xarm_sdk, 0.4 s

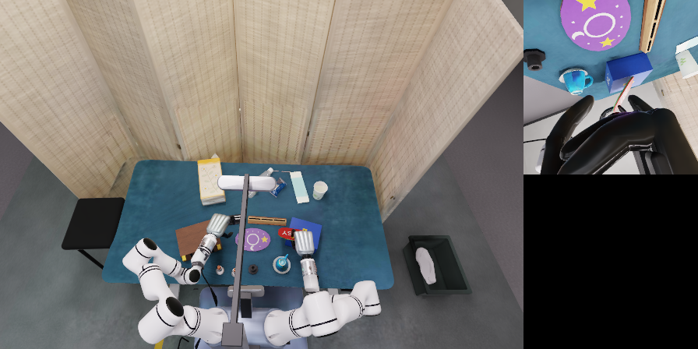R 377 -198 134, 35 61 -71, 89 1 45, 7, tips -17 106 101, -41 119 136, -43 79 93, -54 79 74, -68 84 61. L 415 79 164, 4 -78 -63, 93 -21 31, 34, tips 31 93 120, 53 124 136, 49 78 87, 63 78 74, 72 83 55. Camera -123 -33 1402, 56 -2 -83, 0 -100 2
right.set_servo_cartesian([376.6, -197.7, 133.9, 147.4, -32.8, 109.5])
right.set_gripper_position(62)
right.move_thumb(-17.1, 106.4, 100.7)
right.move_index(-41.3, 118.9, 136.2)
right.move_middle(-42.8, 79.4, 92.6)
right.move_ring(-54.3, 79.1, 74.3)
right.move_little(-68.3, 84.1, 61.3)
left.set_servo_cartesian([415.4, 79.2, 164.2, 153.8, 45.6, 58.0])
left.set_gripper_position(293)
left.move_thumb(31.4, 92.7, 120.2)
left.move_index(53.4, 123.6, 135.8)
left.move_middle(49.4, 78.0, 86.6)
left.move_ring(63.1, 78.0, 73.6)
left.move_little(72.1, 83.5, 54.6)

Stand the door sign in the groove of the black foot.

right.set_servo_cartesian([396.5, -145.1, 153.3, 155.8, -41.5, 109.6])
right.set_gripper_position(0)
right.move_thumb(-17.2, 106.3, 100.8)
right.move_index(-41.3, 119.1, 136.3)
left.set_servo_cartesian([429.7, 44.6, 150.9, 150.7, 46.9, 54.1])
left.set_gripper_position(333)
left.move_thumb(31.1, 93.3, 119.5)
left.move_index(53.4, 123.5, 135.8)
